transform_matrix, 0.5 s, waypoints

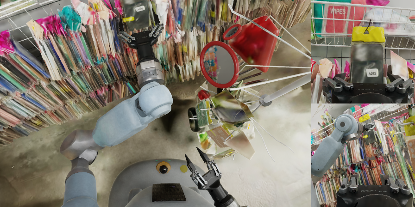R 198 -97 682, 87 50 0, 47 -82 -34, 52. L 638 77 847, 98 18 -2, 18 -98 4, 99. Camera 187 30 1536, 22 -1 -98, -3 -100 0
right matrix: 0.173 0.469 0.866 0.198 -0.293 -0.815 0.500 -0.097 0.940 -0.340 -0.004 0.682; gripper: 0.052
left matrix: 0.018 0.180 0.984 0.638 0.040 -0.983 0.179 0.077 0.999 0.036 -0.025 0.847; gripper: 0.099

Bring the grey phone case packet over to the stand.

right matrix: 0.174 0.470 0.866 0.198 -0.293 -0.815 0.501 -0.097 0.940 -0.340 -0.004 0.682
left matrix: 0.019 0.178 0.984 0.647 0.041 -0.983 0.177 0.079 0.999 0.037 -0.026 0.846; gripper: 0.059
